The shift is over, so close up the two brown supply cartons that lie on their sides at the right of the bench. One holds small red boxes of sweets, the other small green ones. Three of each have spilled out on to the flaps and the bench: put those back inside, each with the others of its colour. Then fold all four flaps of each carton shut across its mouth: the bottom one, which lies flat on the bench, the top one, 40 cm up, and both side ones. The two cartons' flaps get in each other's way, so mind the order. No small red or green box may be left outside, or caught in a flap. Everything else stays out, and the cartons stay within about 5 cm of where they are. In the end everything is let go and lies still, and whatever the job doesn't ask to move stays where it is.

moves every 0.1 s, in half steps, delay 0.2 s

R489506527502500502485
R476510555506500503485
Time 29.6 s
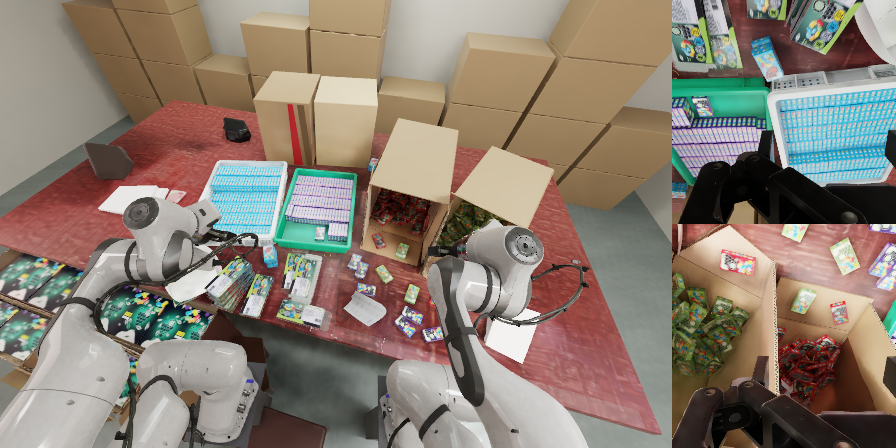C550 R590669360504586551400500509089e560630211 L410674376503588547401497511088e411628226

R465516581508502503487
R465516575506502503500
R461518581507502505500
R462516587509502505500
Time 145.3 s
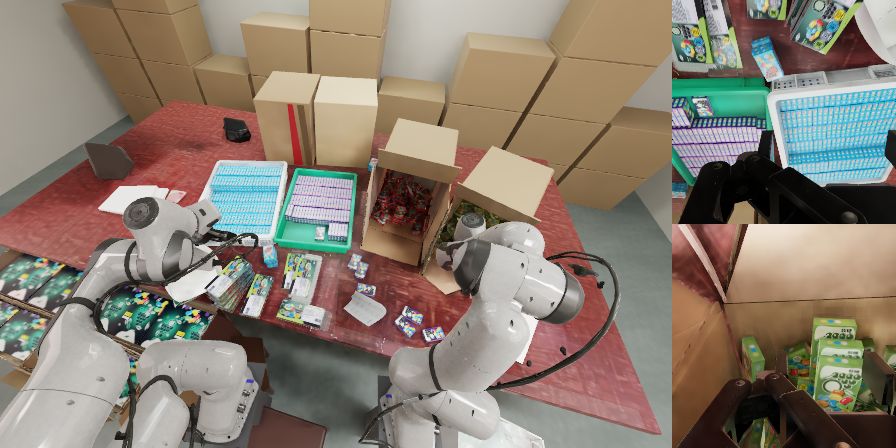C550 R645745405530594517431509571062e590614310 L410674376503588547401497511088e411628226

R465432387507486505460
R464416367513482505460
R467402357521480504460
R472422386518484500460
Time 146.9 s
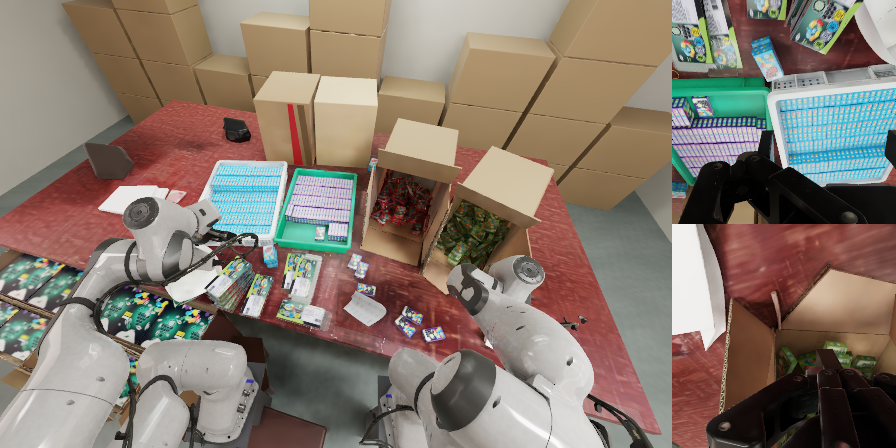C550 R635714358520591536417496556000e560605251 L410674376503588547401497511088e411628226

R500496500
R500496500
hold
hold
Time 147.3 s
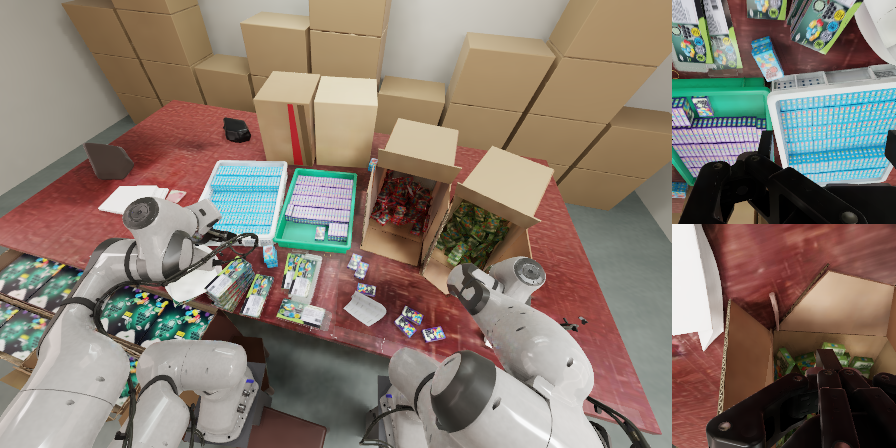C550 R635714358519591537417495555000e560605251 L410674376503588547401497511088e411628226

hold
hold
hold
hold
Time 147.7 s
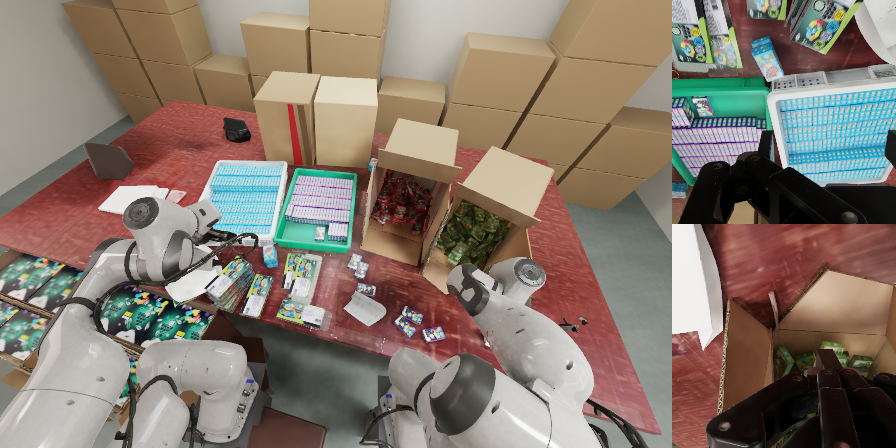C550 R635713358519591537417495555000e560605250 L410674376503588547401497511088e411628226

R529492487498498496500
R553484474498494496500
R576474463497492494500
R572474465495492495500
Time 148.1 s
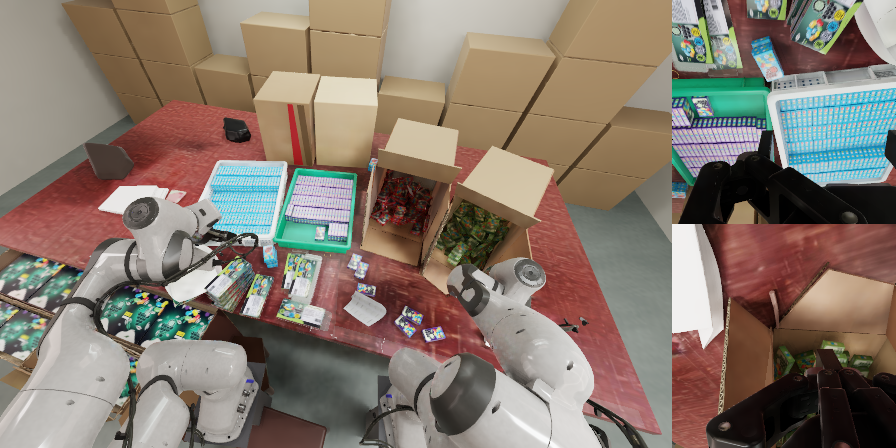C550 R636713357520590538416495555000e560605250 L410674376503588547401497511088e411628226

R576472463493492495500
R578472463491490495500
R588470457489488493500
R574478463489490495500
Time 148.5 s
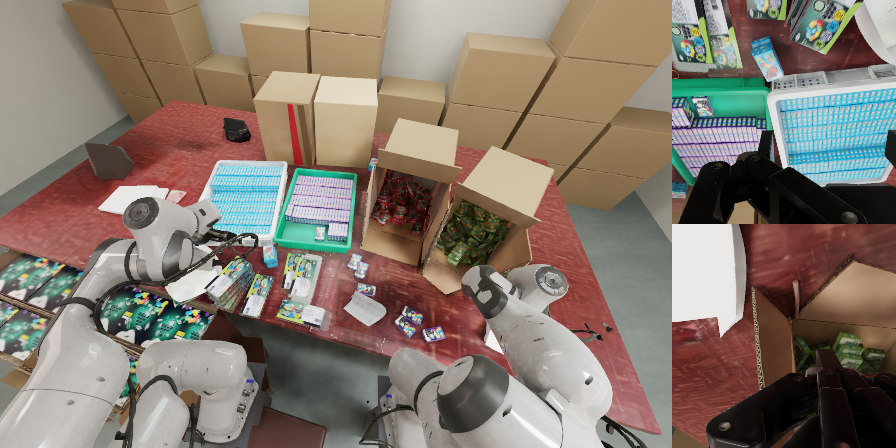C550 R644710353521589540415497552000e561605249 L410674376503588547401497511088e411628226

R581484472489486495500
R588490481489478495500
R601494488489472495500
R580498499490478499500
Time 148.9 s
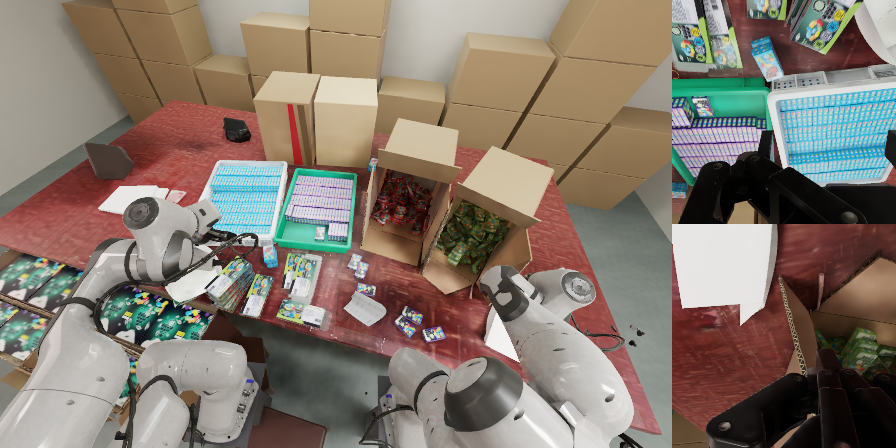C550 R654706348522589540412500548000e563606247 L410674376503588547401497511088e411628226

R581500521490478501500
R581502541490474501500
R578504547492474501500
R564504565492480503500
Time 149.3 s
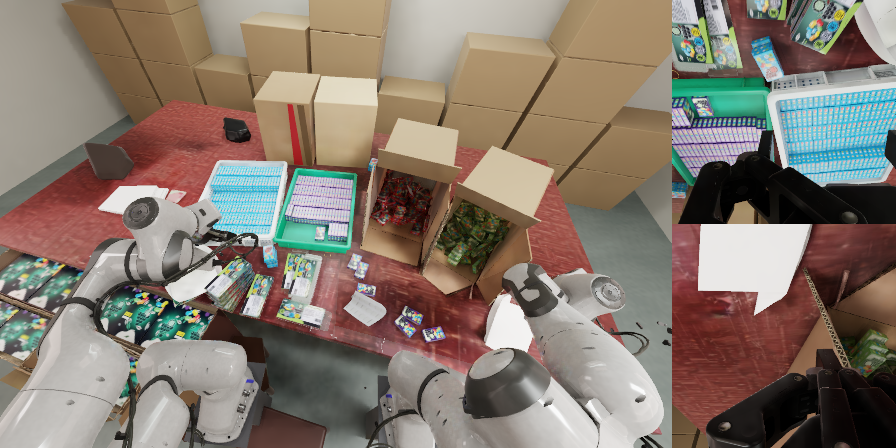C550 R666705346519589542407502536000e571605250 L410674376503588547401497511088e411628226

R548506583491488505500
R532504587491494505500
R497506579493502505500
R467506564496510502500
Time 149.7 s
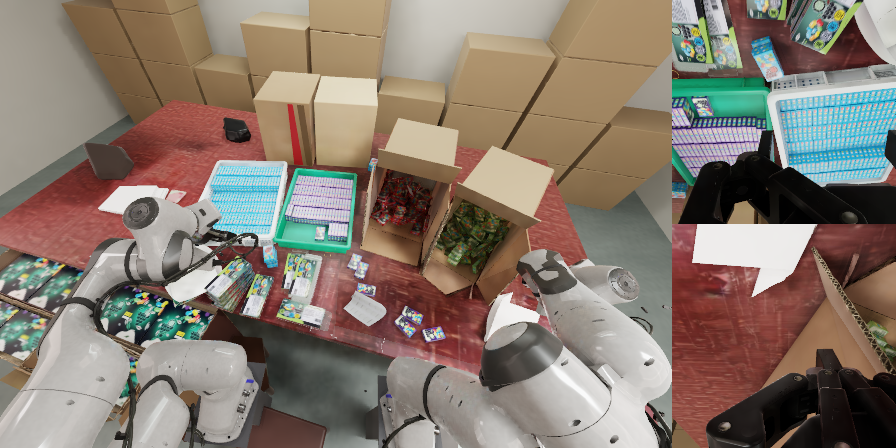C550 R673705355513589544404501528000e578603259 L410674376503588547401497511088e411628226

R461504545498512504500
R442498535502516502500
R426500523502520502500
R429498512502520500500
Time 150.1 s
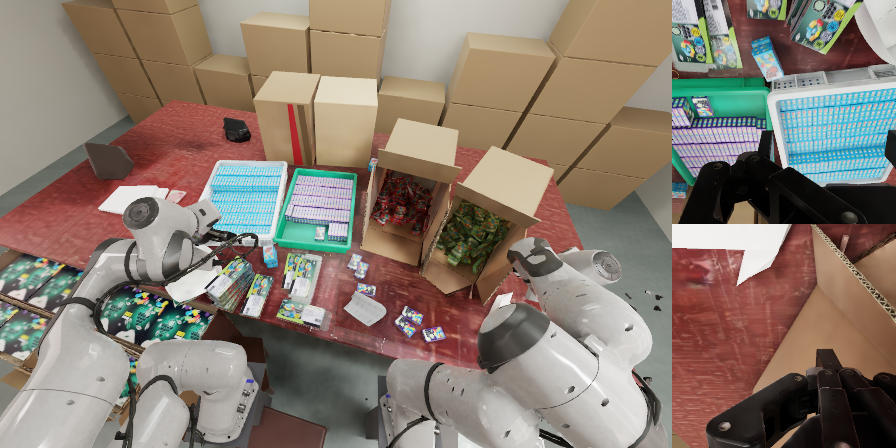C550 R670706363512590543404499529000e580603266 L410674376503588547401497511088e411628226

R421496515502530502500
R418494520500542502500
R439496515498534502500
R441498529502536502500
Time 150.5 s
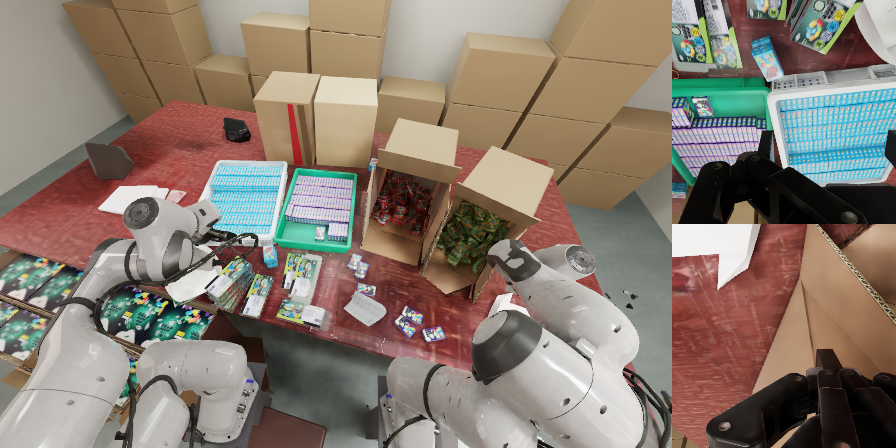C550 R661706368515589542408498538000e577602264 L410674376503588547401497511088e411628226

R444500541504540502500
R458500535504536502500
R460502551506538503500
R469504562509540505500
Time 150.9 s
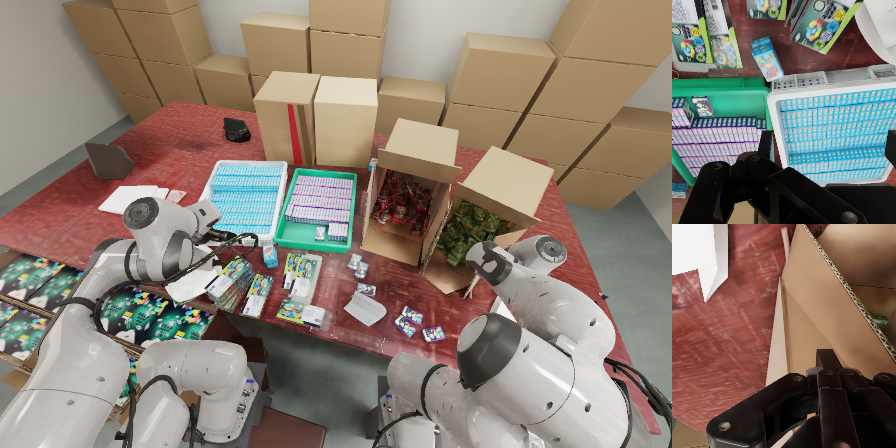C550 R650705374522589541417495556000e571602264 L410674376503588547401497511088e411628226

R479506559509536505500
R491510574509534509500
R504510584510534515500
R512508583508532515500
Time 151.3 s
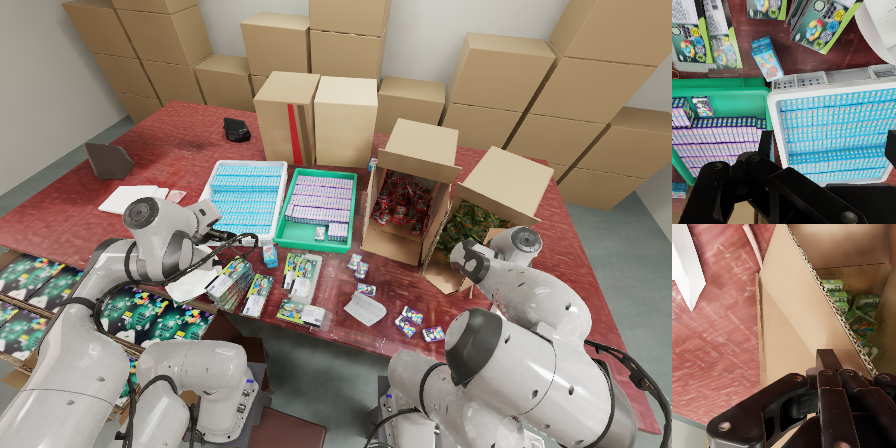C550 R643704381526587542428489568000e569602267 L410674376503588547401497511088e411628226

R522508582506530515500
R523510576506526513500
R524510568503524512500
R521510560503520512500
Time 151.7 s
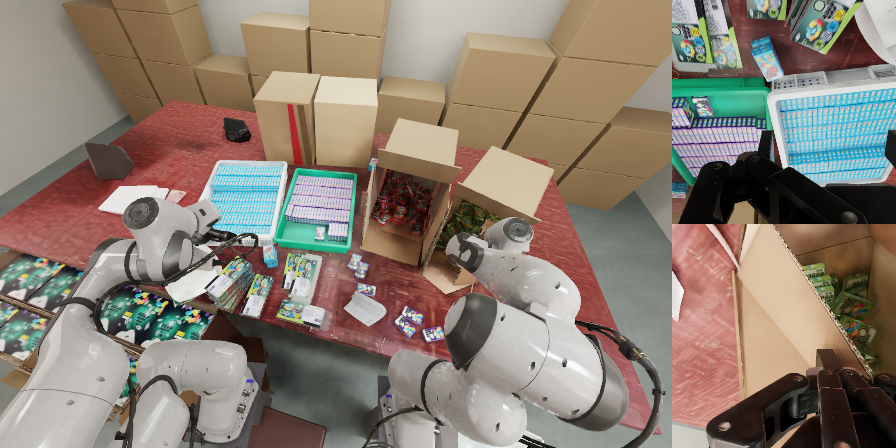C550 R643704390526587543439481577000e571601274 L410674376503588547401497511088e411628226

R518510552501518510500
R515510541501514508500
R514510535499510506500
R514510531498506504500
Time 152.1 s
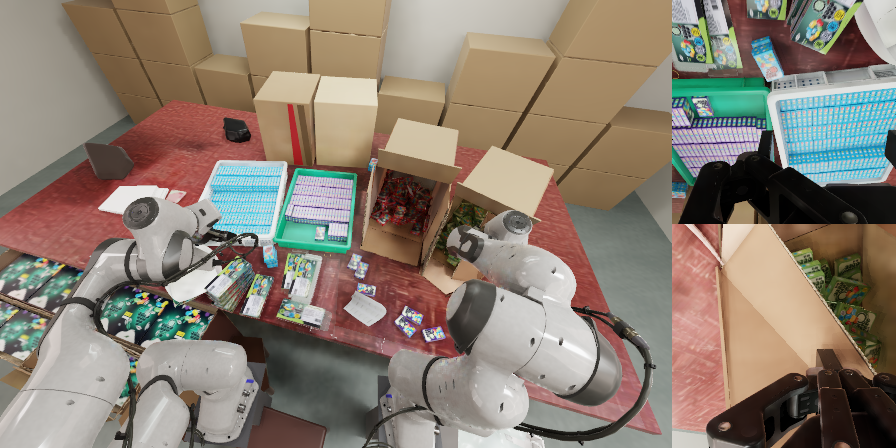C550 R645704396526586543446476581000e573602280 L410674376503588547401497511088e411628226

R514510531496506504500
R516510530496504502500
R515510528496504502500
R511510523496504502500
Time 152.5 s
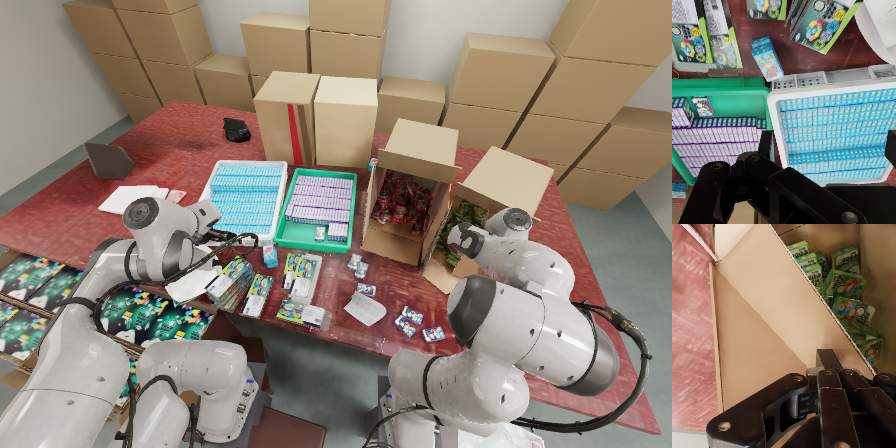C550 R647704399526586543448475582000e575602283 L410674376503588547401497511088e411628226

R508510519496504502500
R504510516496504504500
R504510514496504504500
R501510512496504504500
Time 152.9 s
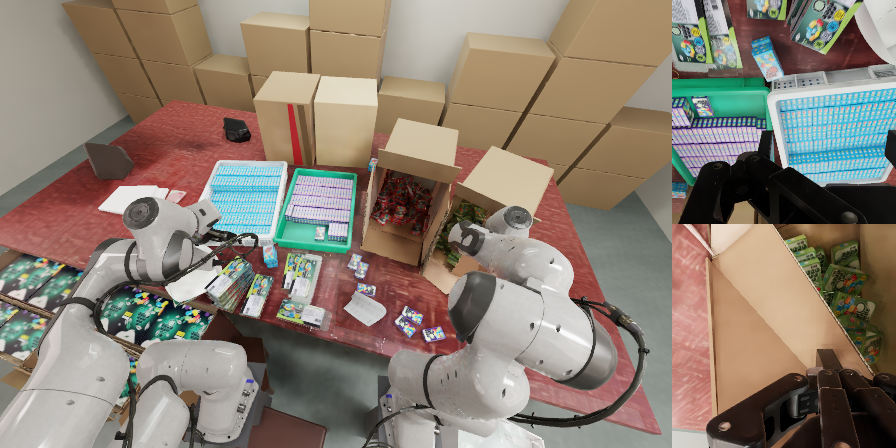C550 R648704401527586543448475582000e576603284 L410674376503588547401497511088e411628226

R501510512496502502500
R501510510
R501508508
R502506504
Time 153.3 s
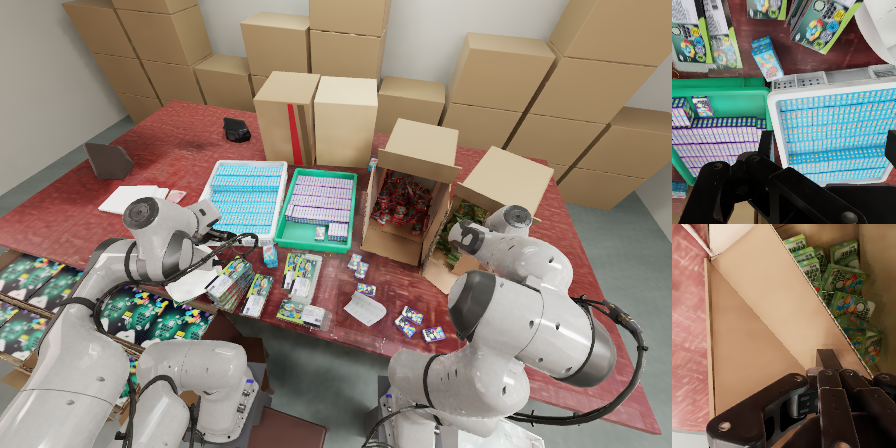C550 R648704402526587543449475582000e576603285 L410674376503588547401497511088e411628226

hold
hold
hold
hold
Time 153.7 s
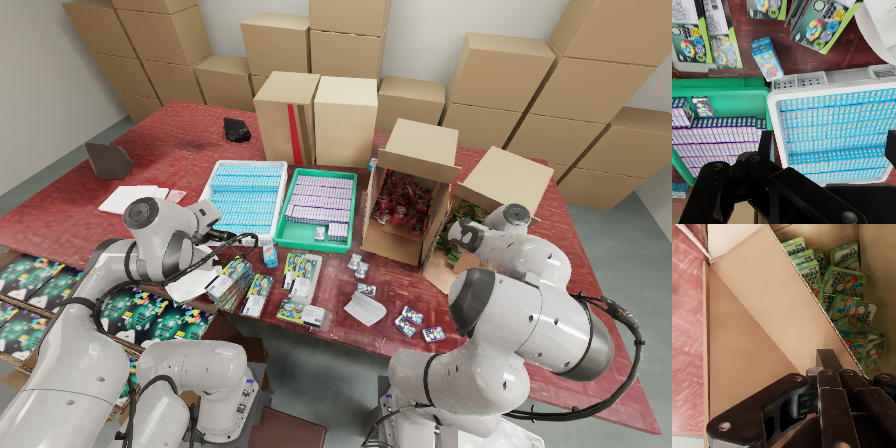C550 R648705403526587542450475583000e577603287 L410674376503588547401497511088e411628226

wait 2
R479500478498498500500
R455504459498496498500
R442506449498494498500
R419510441498486498500
R406512441498480498500
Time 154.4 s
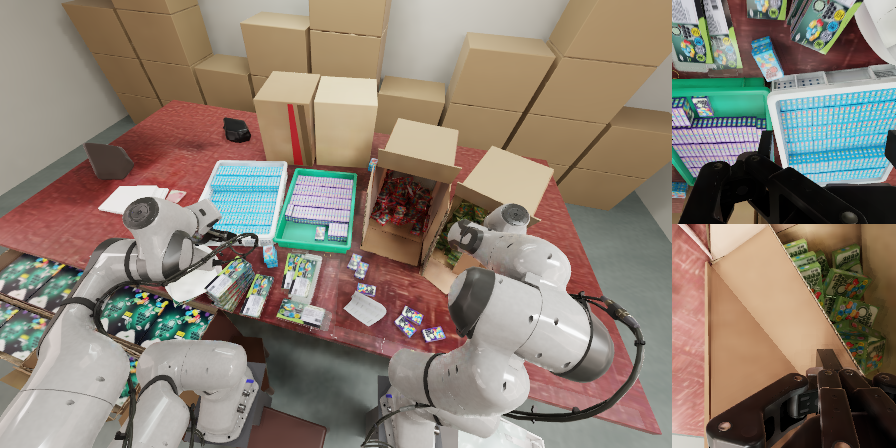C550 R648706402526587541449476583000e577603286 L410674376503588547401497511088e411628226

R396516442500474496500
R416512454500478496500
R414514456501476494500
R412516456499474494500
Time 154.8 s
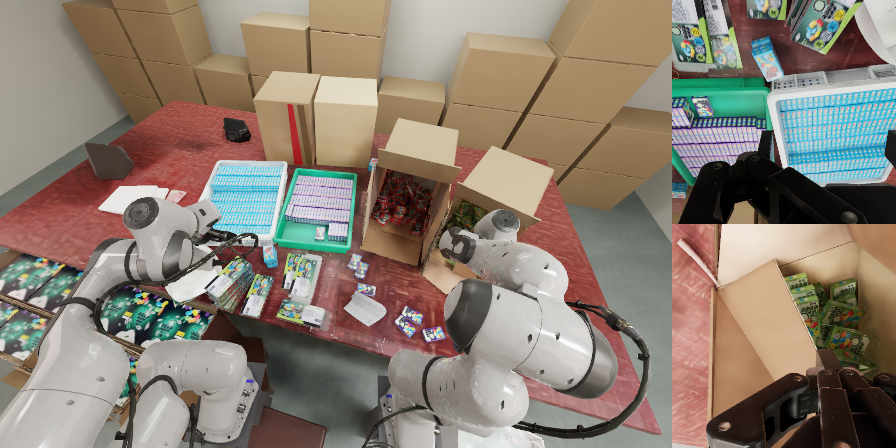C550 R638709397524589540443479580000e573602281 L410674376503588547401497511088e411628226

R402520453499470494500
R421514459501476494500
R417512463501474494500
R412510468501472494500
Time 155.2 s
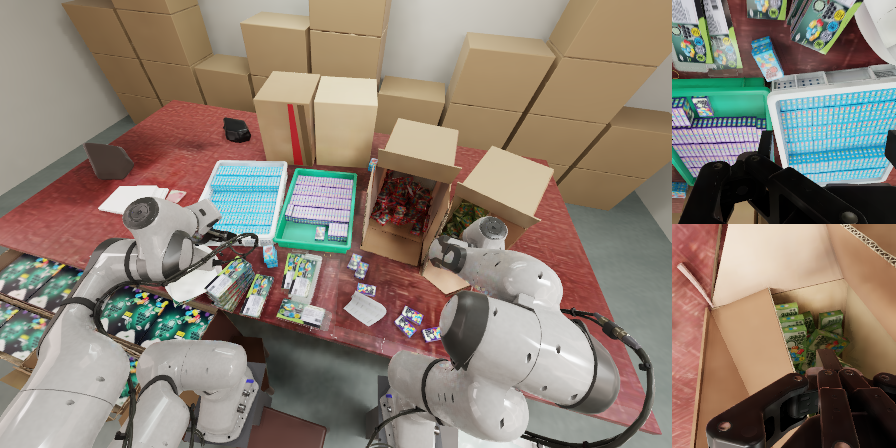C550 R625712392520589540434482573000e570601275 L410674376503588547401497511088e411628226

R400514472499468494500
R392510489500468496500
R391506501502470498500
R402502510502474500500
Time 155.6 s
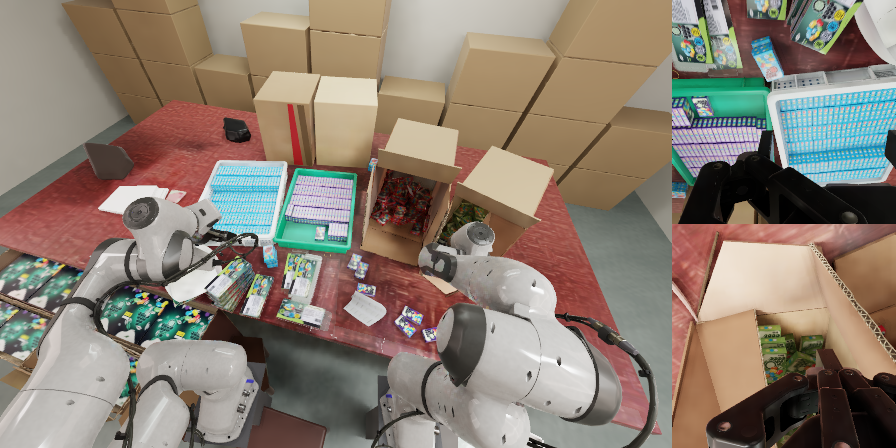C550 R614715390517590540425485565000e567601272 L410674376503588547401497511088e411628226

R413502526502476502500
R418502540502478502500
R438502538502482502500
R471502548502488502500
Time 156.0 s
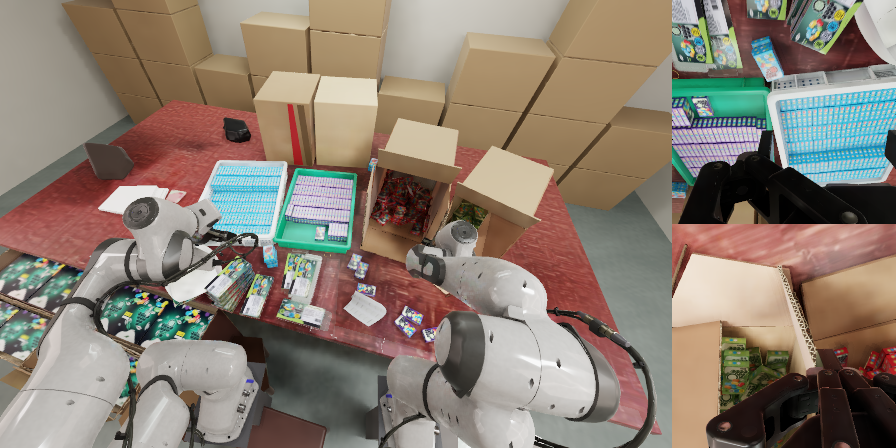C550 R600716393513590542418486555000e567601271 L410674376503588547401497511088e411628226

R502504554504494502500
R527504559
R540506562504498500500
R559506535504502498500
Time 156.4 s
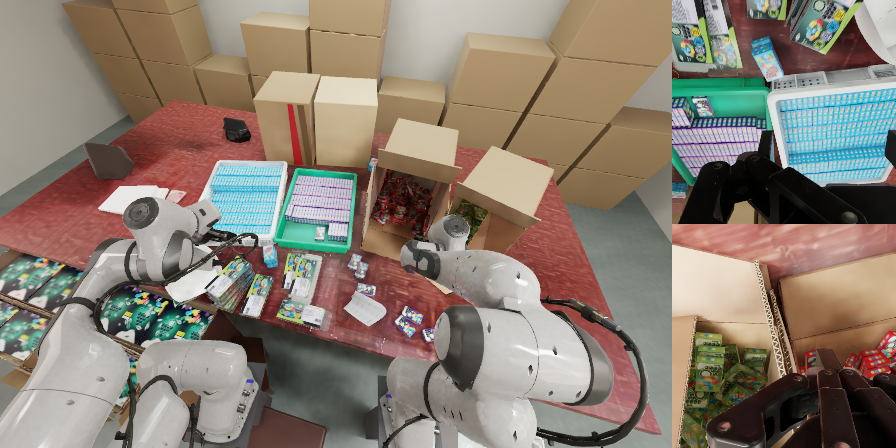C550 R596715399511590543415486551000e568601275 L410674376503588547401497511088e411628226

R573504507502506498500
R587494490504514500500
R595480487508520499500
R580476493508518499500
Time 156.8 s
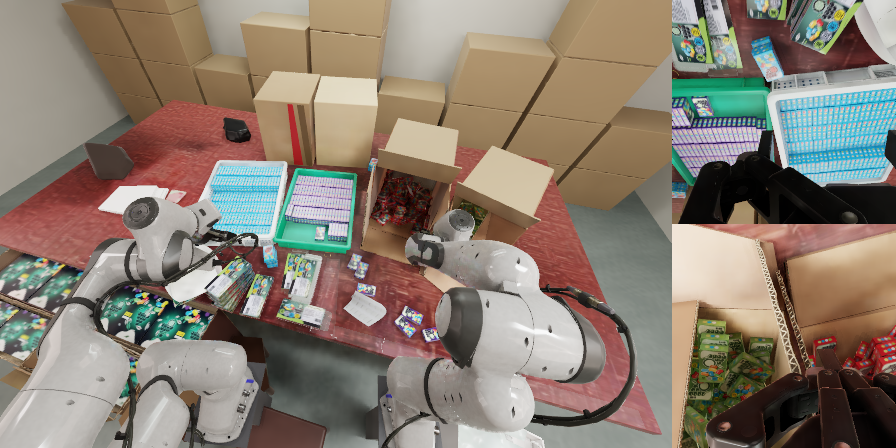C550 R602716405512590543416486553000e570602281 L410674376503588547401497511088e411628226

R577468501510522501500
R573464507512526503500
R566466510513524505500
R562468513510522503500
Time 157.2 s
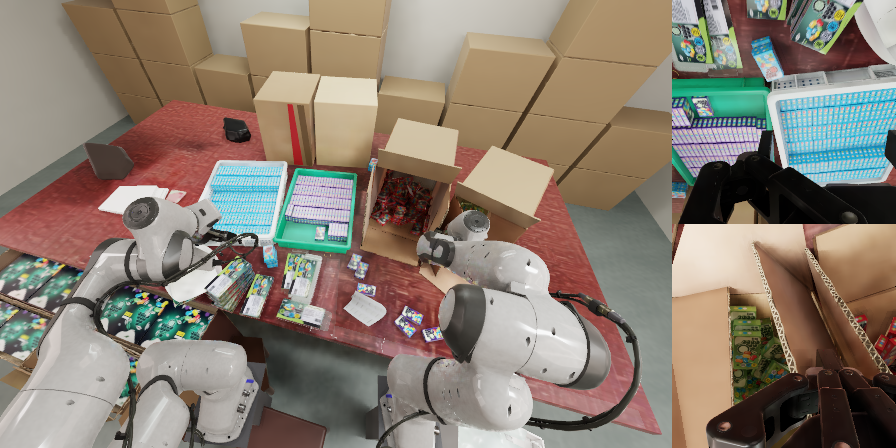C550 R616713403517589543423484562000e571602281 L410674376503588547401497511088e411628226

R554474516510520503500
R546478517508518503500
R538484516506514503500
R534486514506512503500
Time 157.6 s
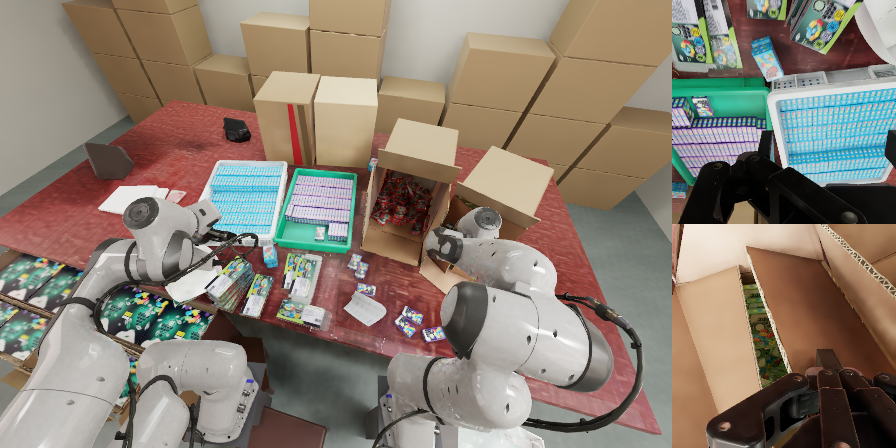C550 R625708405520587545431480569000e572602281 L410674376503588547401497511088e411628226

R525490511504508502500
R521494510504506502500
R517496510
R516498512
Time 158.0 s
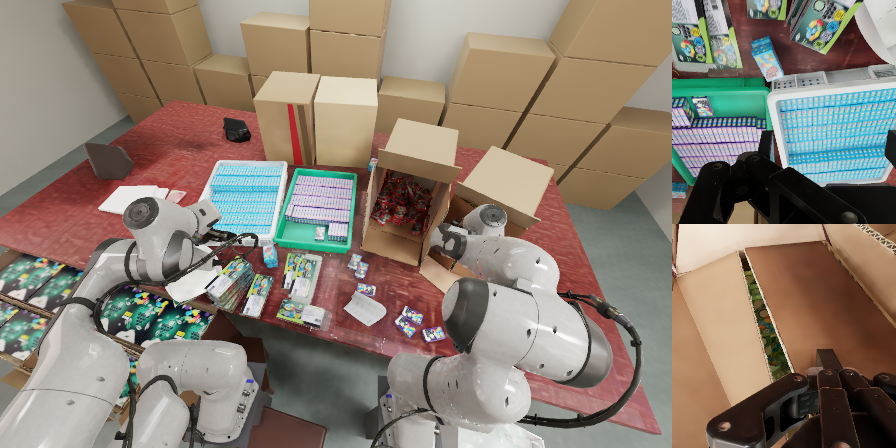C550 R630706407522586546435478572000e573602283 L410674376503588547401497511088e411628226

R516498514
R516500512
R511500509
R507500505
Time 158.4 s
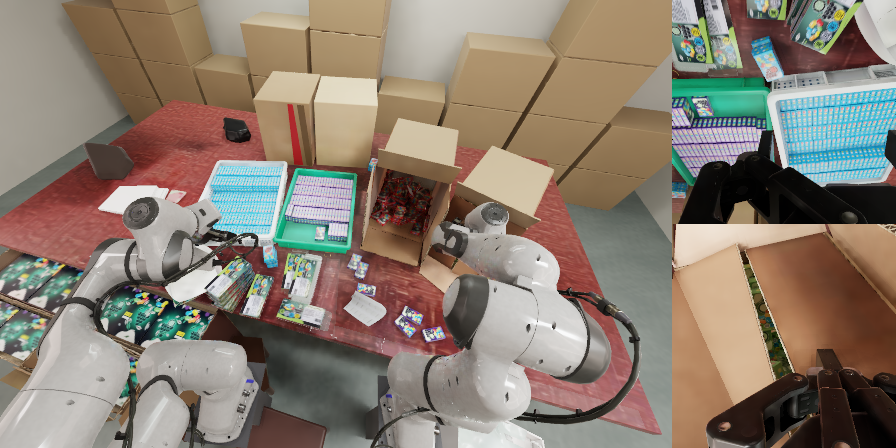C550 R631705408523586546435478573000e574602284 L410674376503588547401497511088e411628226

R504500504
R504500504
R504500504
R504498504
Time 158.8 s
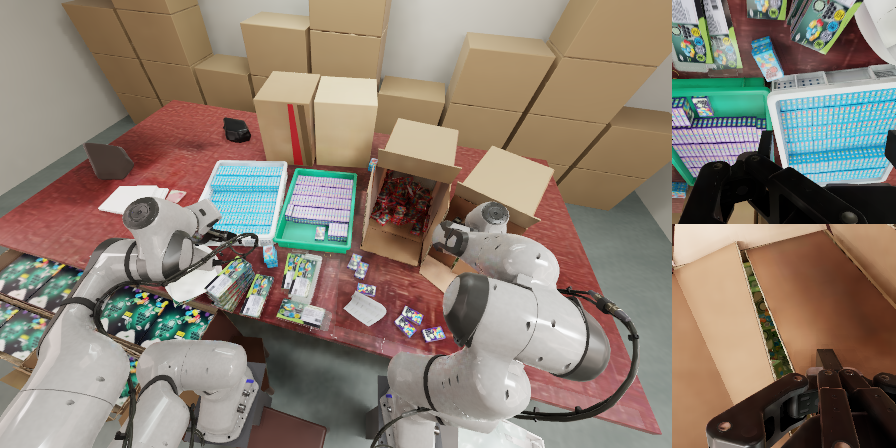C550 R632705409523586546436477573000e574603285 L410674376503588547401497511088e411628226

R504498504
R504498504
R504498504
R504498504
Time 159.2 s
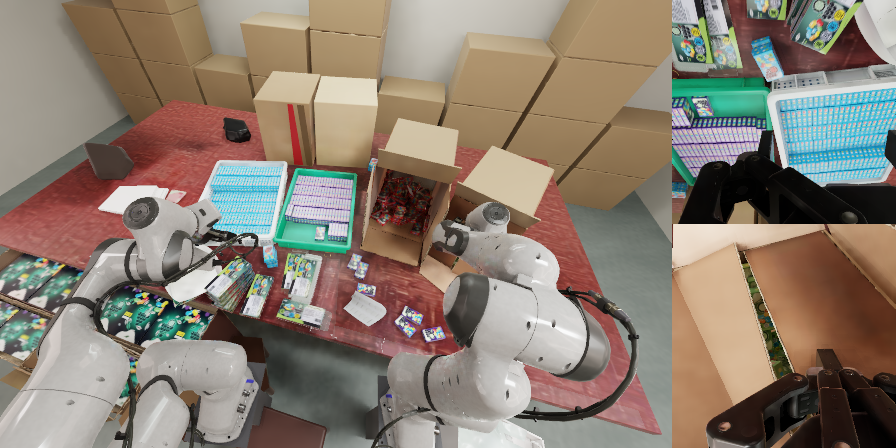C550 R632705409522586547436477573000e574603285 L410674376503588547401497511088e411628226

R504498504
R504498504
R504498504
R480498488500496496500
R455498475499490494500
R435494494499476490500
R417492512496462486500
R402490524496456484500
